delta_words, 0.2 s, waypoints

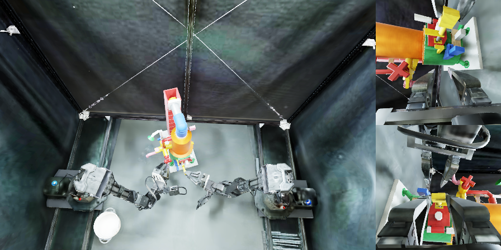R 39 1106 284, -93 6 37, -6 -100 2, 21. L -59 1122 340, 40 20 90, 14 95 -27, 32. Camera 1226, 4 90 44, 100 -4 0

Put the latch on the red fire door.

R left 3 up 4 away 3 tipleft 1 close 7
